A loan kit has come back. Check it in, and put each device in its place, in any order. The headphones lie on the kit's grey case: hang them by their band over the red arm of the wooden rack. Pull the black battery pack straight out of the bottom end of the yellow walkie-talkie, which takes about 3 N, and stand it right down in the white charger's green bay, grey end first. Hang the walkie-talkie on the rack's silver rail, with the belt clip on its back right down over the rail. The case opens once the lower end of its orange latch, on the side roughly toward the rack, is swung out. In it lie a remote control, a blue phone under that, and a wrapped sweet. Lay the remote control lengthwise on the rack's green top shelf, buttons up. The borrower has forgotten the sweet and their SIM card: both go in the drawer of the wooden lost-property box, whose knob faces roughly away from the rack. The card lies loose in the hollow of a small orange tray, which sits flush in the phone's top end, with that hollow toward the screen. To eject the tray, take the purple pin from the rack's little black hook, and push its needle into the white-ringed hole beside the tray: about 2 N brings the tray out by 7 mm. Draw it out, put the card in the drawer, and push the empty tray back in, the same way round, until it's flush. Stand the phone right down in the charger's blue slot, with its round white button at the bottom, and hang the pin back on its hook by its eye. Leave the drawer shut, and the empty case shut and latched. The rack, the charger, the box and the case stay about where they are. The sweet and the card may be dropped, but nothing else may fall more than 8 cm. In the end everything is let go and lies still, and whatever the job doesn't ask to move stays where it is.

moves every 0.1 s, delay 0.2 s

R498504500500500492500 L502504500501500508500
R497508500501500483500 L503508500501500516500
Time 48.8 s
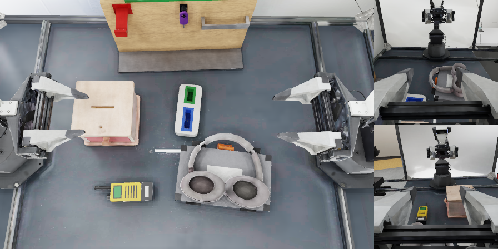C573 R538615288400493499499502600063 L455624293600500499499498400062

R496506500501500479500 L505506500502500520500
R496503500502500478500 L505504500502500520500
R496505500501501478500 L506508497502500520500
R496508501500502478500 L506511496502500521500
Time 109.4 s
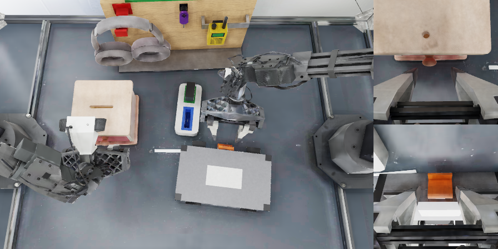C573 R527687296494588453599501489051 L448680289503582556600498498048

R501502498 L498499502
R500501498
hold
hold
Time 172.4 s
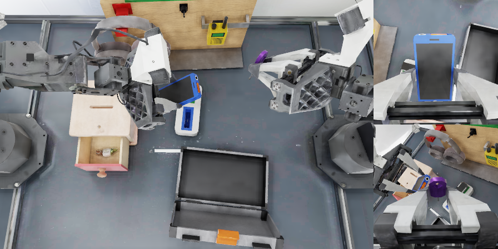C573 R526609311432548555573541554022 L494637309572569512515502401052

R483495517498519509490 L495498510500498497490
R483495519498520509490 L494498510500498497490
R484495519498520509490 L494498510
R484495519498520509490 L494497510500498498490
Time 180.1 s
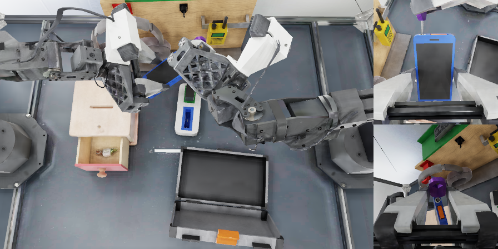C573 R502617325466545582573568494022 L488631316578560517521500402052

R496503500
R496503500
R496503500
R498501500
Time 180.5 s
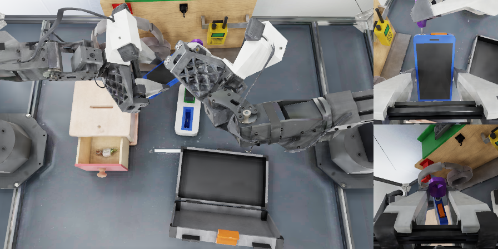C573 R501618325466545582573568494022 L488631316578561517521500402052

hold
hold
hold
hold
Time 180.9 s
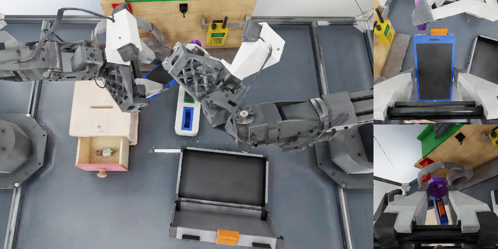C573 R501618324466545582574567494022 L488631316578561517521500402052

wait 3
R503497501
R506494501
R509491501
R511489501
R516486504500500499490 L499500485500502501490
R518486507500500498490 L498500470500504501490
R520485509499500497490 L498499458500505501490
R517490509 L498499467500505501490
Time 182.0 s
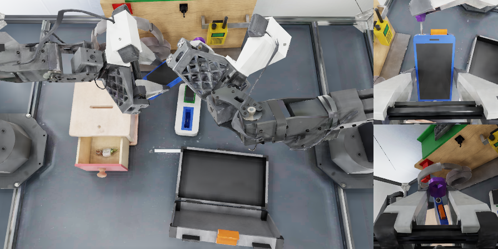C573 R503615325465546582574567494022 L489631312578561516520500402052

R511502513498500494490 L496501470501504502490
R505513517498499490490 L496501469500503502490
R502519521497499487490 L496500460501505502490
R500517516497500490490 L496500469501504502490
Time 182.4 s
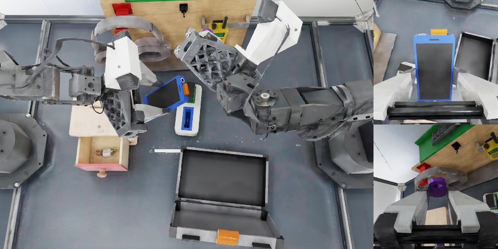C573 R506614328468550580579561494022 L489631300578562512515499401052

R499516515497499490490 L497499470501504501490
R498516516497498489490 L498498469501503501490
R497520520496498488490 L498497461501505501490
R498514516497500492490 L499497470501504501490
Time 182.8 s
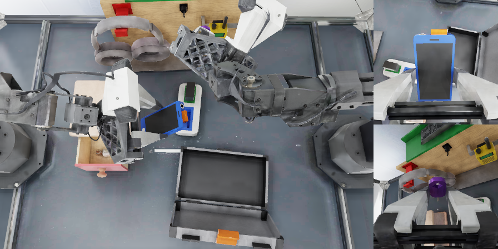C573 R506622334474557578587549494022 L488632288577563508511499401052

R499514516497500492490 L500498471501504501490
R498516517497499489490 L501500469501503502490
R498520520496498487490 L501500460501504502490
R499513516497499491490 L501499469501504501490
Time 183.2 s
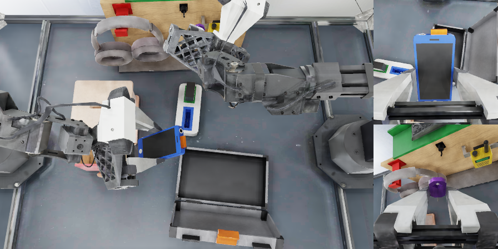C573 R504628339480563575593537494022 L488631277576564504506499400052

R499513515497500492490 L500499470501504501490
R498515517497499490490 L501499468501503501490
R498519519496499488490 L500499460501504501490
R500512516497500492490 L500499469501503501490
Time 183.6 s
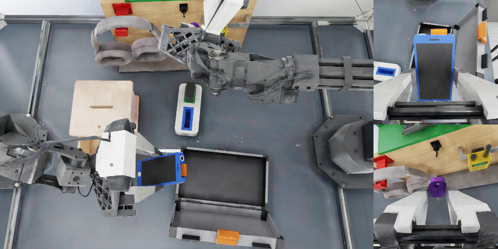C573 R502635344487567573597524496022 L488631265576565501501499400052

R499515518497499490490 L501499478501502501490
R497518520496498487490 L502499486
R498518520496499488490 L502499488501501500490
R500513519497500492490 L501499487
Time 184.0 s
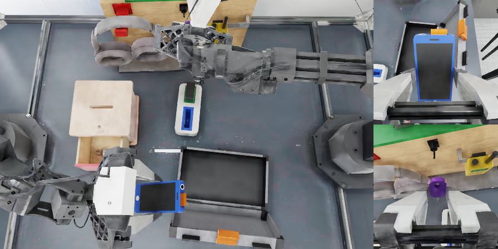C573 R501642350495572570600509498022 L488631256575566498498499400052

R500509516498500494490 L502499488500501500490
R500507514499500496490 L502498488
R501505512499500497490 L502499490501501500490
R501501509 L501498493
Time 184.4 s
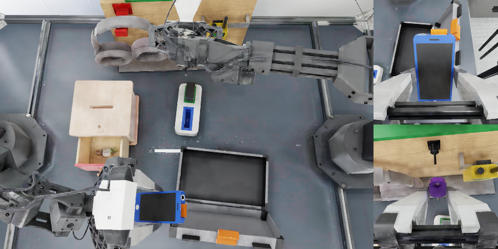C573 R500648355502574567600498499022 L488631252575567496496499400052

R501500508 L501499494
R501499508 L502498493501501500490
R501500509 L502498492
R502499510 L501499491
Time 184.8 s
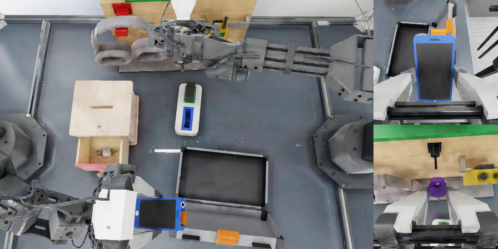C573 R500651358503574567600496499022 L488631249574567496495499400052

R502499509 L501499491
R502498507 L501499493500500501490
R501496505 L502498496
R502495503 L502498499
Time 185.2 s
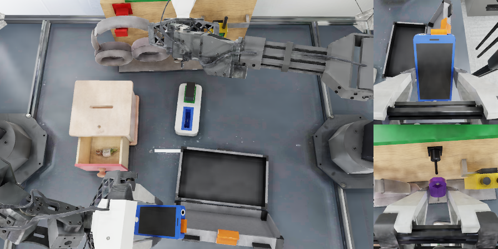C573 R500652360503574567600496499022 L487631246574567495494499400052

R501494502 L502499500
R501494502 L502499500
R502494502 L502499501
R502494502
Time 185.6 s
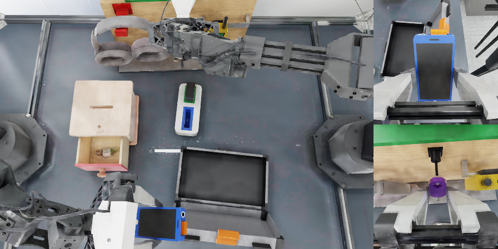C573 R500652360503574567600496499022 L488631246574567495495498400052

R501495502
R501495501
R500495501
R500495500
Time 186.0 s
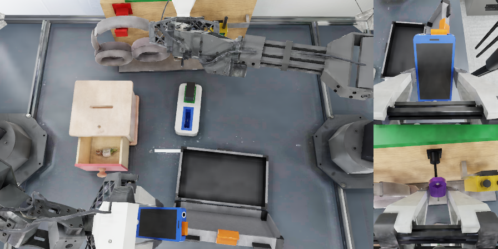C573 R500652361504574567600496499022 L488631246574567495495499400052

R500496500
R500497500
hold
hold
hold
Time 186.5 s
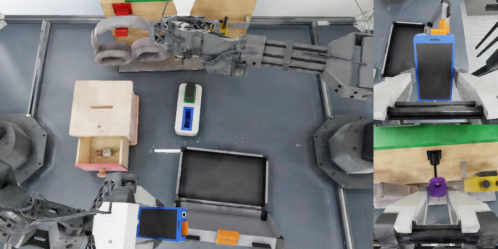C573 R500652361503574567600497499022 L488631246574567495494499400052

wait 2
R500500502
R499499504500500499490
R499499504
R500502502
R500505500
R500505500
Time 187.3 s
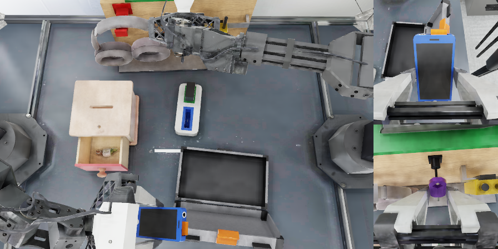C573 R500650362503574568600497499022 L488631246574567495494499400052

R500505500
R500505500
R500505500
R500505500
R500504500
R500504500
R500502500
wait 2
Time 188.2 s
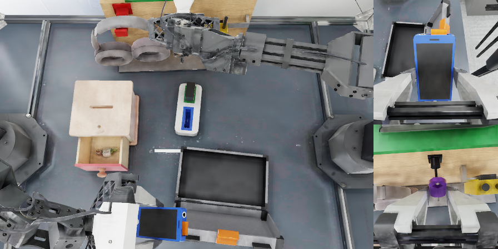C573 R500651362503574567600496499022 L488631246574567495494499400052

hold
R500502501
R499502502
R499504503501499500490
R499504504
R500505505
R502507506
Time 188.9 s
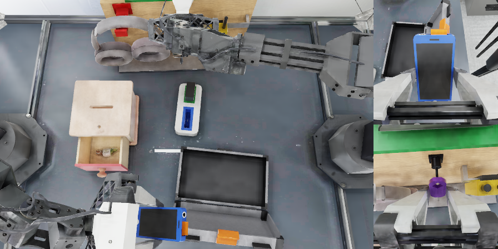C573 R499651363503573568600497500022 L488631246574567495494499400052

R502507508
R502508508
R502506505
R501504504502500500490
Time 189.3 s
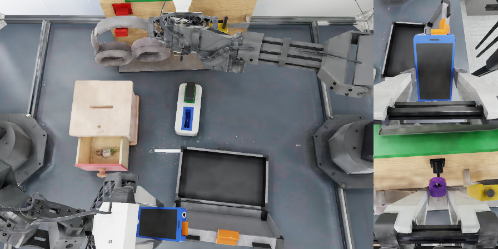C573 R499653365503573568600497500022 L488631246574567495494499400052

R501503505504500499490
R501503505511500499490
R501504505517500499490
R500503503521499499490
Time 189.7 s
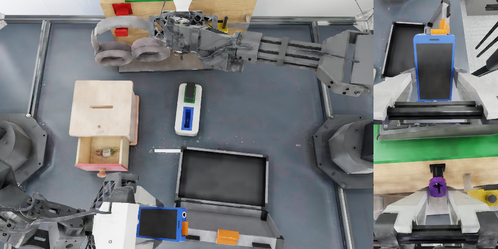C573 R500653368503567574600497498022 L488631246574567495494499400052

R500503503523498499490
R500502502515498499490
R500502500507498498490
R500502499
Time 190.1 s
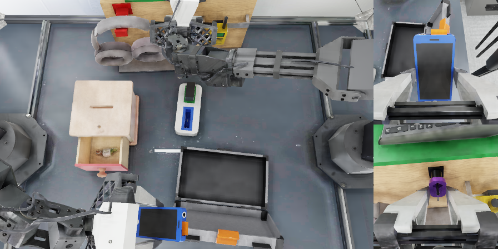C573 R499653369502551586600499498022 L488631246574567495494499400052

R501503498
R501503498
R501502498
R501502499
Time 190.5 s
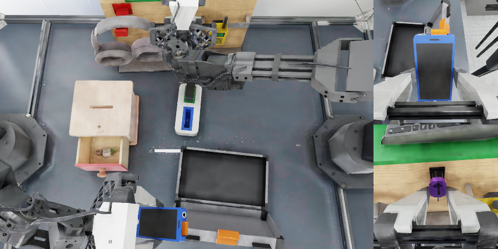C573 R499653369502549587600498499022 L488631246574567495494499400052

R500501499
hold
hold
hold
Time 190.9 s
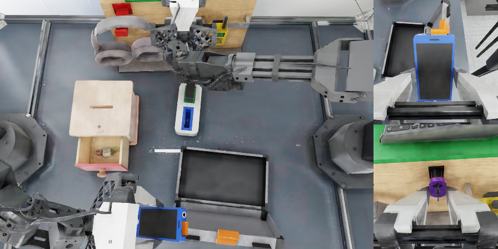C573 R500654369502549587600497499022 L488631246574567495494499400052

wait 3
R500500499500500500515
R500500499500500500515
R500501500500500500512
hold
R499492487
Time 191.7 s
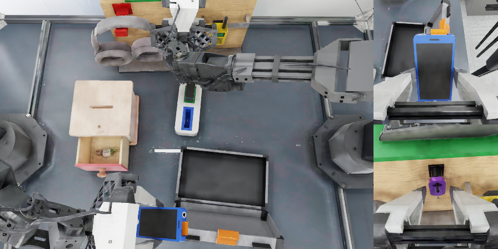C573 R500654369502549587600497499035 L488631246574567495494499400052

R499485473500499500500
R498479462500497501500
R498479473500497502500
R500480474500494501500
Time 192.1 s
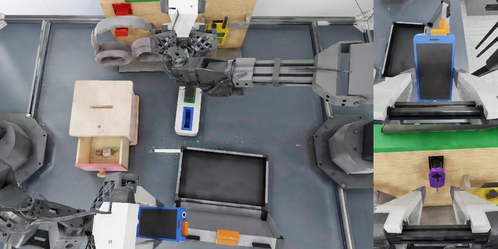C573 R499653362502549587600496500035 L488631246574567495494499400052

R503482471499490500500
R503480464499487500500
R501480459499485500500
R501482459499484499500
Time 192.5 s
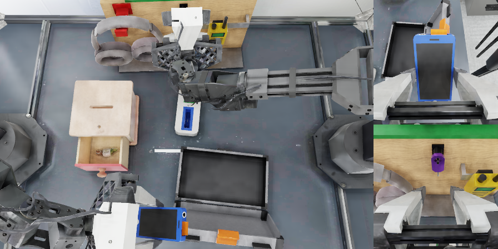C573 R500647349492550586599496512035 L488631246574567495494499400052

R501483462499484499500
R501483461498484499500
R502484461498485499500
R502485462499485499500
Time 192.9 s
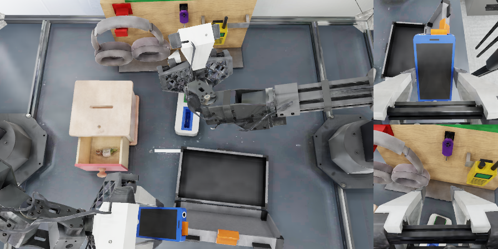C573 R500643337478552583596495528035 L488631246574567495494499400052

R502485461499485499500
R501486460499484499500
R501486461498485499500
R501487461498485499500
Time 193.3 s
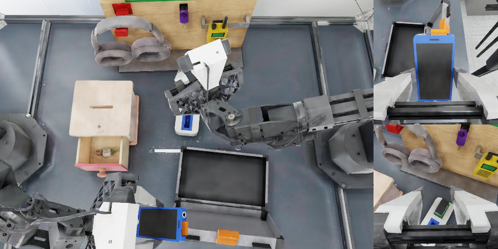C573 R501639323465554576589494545035 L488631246574567495494499400052

R501486461498484499500
R501486461499484499500
R501487461499485499500
R501488460498485499500
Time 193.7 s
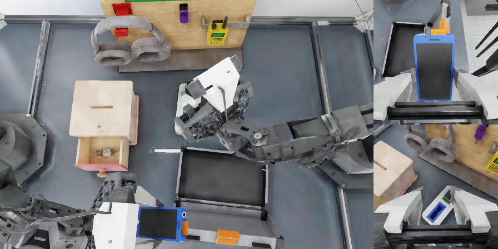C573 R502635308452556567579494561035 L488631246574567495494499400052

R501488461498485499500
R501488460499484499500
R501488459499484499500
R501488460498485499500
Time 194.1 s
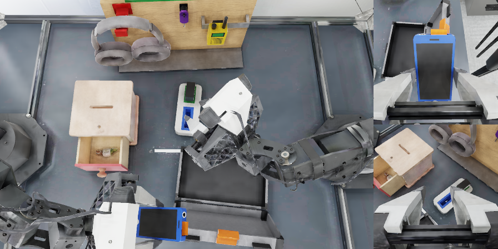C573 R503630295441558557567494574035 L488631246574567495494499400052

R501488460498485498500
R500486460498484499500
R499484459498484500500
R499483458498484500500
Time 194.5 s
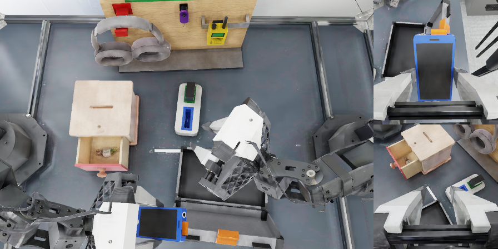C573 R505628280434561544551494586035 L488631246574567495494499400052

R498483458498484500500
R499483459498485500500
R499483458497485500500
R499482457497484500500
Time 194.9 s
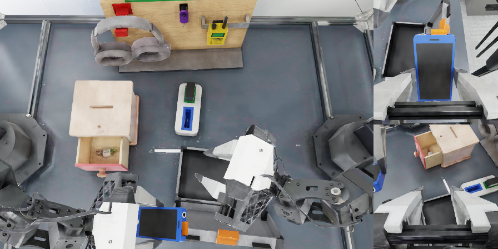C573 R506624266428563530534494594035 L488631246574567495494499400052

R499482458497484501500
R497485460497485501500
R495488465497487500500
R494491470498489500500
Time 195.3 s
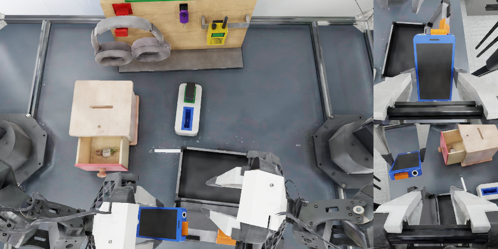C573 R507620252425564515517496598035 L488631246574567495494499400052

R493494474499491500500
R494496481499494500500
R491500489499496500500
R489503494
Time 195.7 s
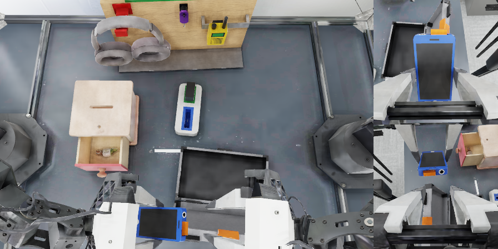C573 R506618244424565506506498600035 L488631246574567495494499400052

R488504496
R488504498
R487504500
R487503500
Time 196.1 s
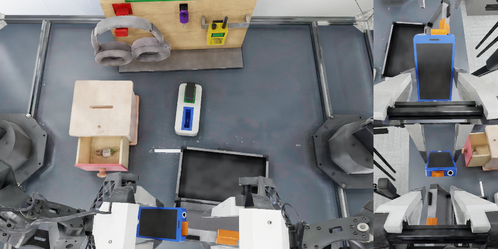C573 R505620242424565504504498600035 L488631246574567495494499400052

R487502500
R490500500
R492499500
R493498500
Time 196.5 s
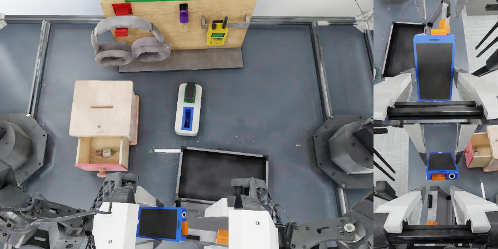C573 R503621242424565504504498600035 L488631246574567495494499400052

R494498500
R494498500
R494498500
R495498500
R498499500
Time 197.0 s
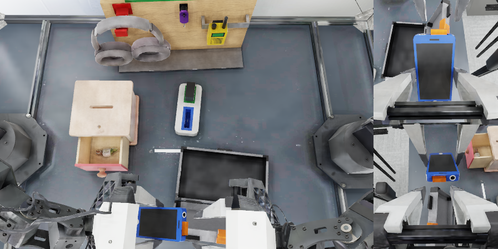C573 R502621242424565504505499600035 L488631246574567495494499400052

hold
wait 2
R497500501
R495502502
R493503502
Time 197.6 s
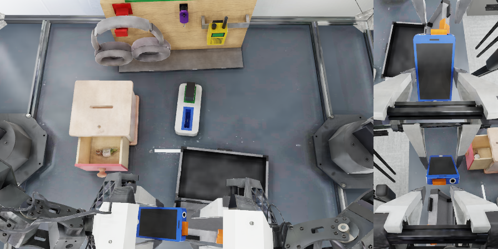C573 R501621242424564504504498600035 L488631246574567495494499400052

R493504502500499500500
R495502501
R498501501
hold
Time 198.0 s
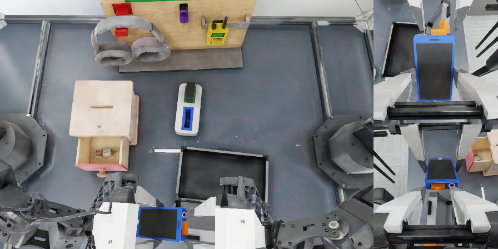C573 R499622243423564504504498600035 L488631246574567495494499400052

hold
hold
R500500500500500500471
R500500500500500500471
R500500500500500500483
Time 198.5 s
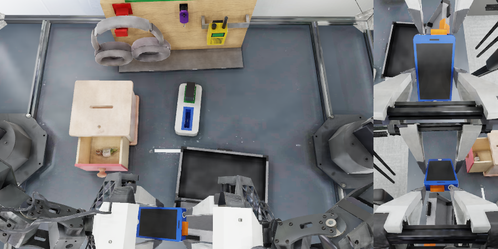C573 R498622243423564504504498600024 L488631246574567495494499400052

R500500500500500500489
R500500500500500500489
R500500500500500500489
hold
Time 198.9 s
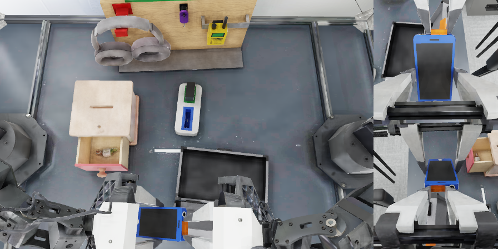C573 R498622243423564504503498600019 L488631246574567495495499400052

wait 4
R503498500
R506495499
R509492499
R511490499
R513489498
R513489498
R513489499
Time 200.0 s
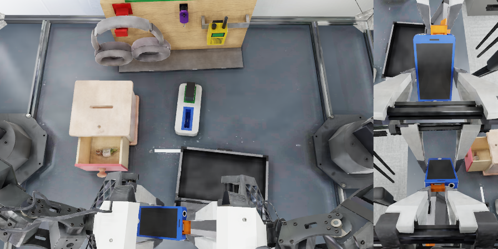C573 R500620243424564504504498600019 L488631246574567495495499400052

R513489498
R510492498
R507494499
R505496499
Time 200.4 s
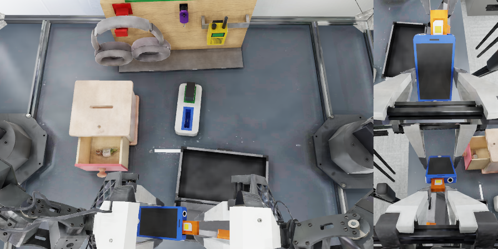C573 R503618243424565504504498600019 L488631246574567495495499400052

R504496499
R504497498
R504497498
R504498498
R502499499
